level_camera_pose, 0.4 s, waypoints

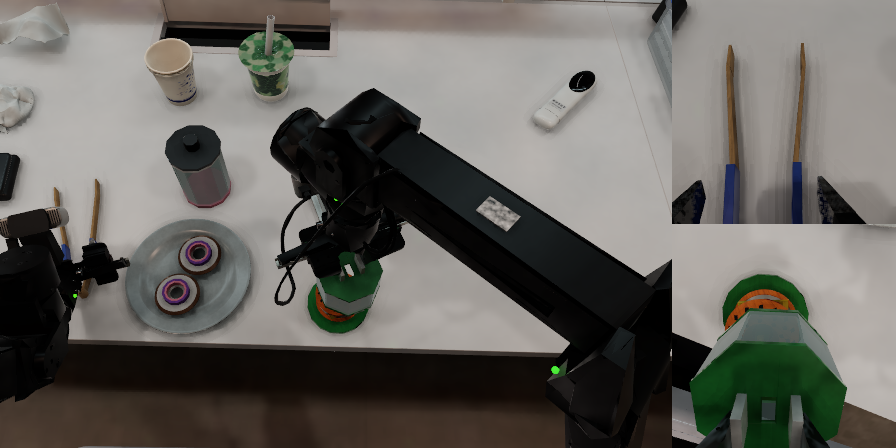R 27 589 258, 0 100 -1, 93 1 37, 32. L -368 698 322, -22 55 80, 96 0 26, 57. Camera 737, 2 88 47, 100 -2 0
R507647315500600499593501537032 L408674331478555580596500526057

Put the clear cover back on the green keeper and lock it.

R504647314500600501593499536022 L408675330479555580597499526057
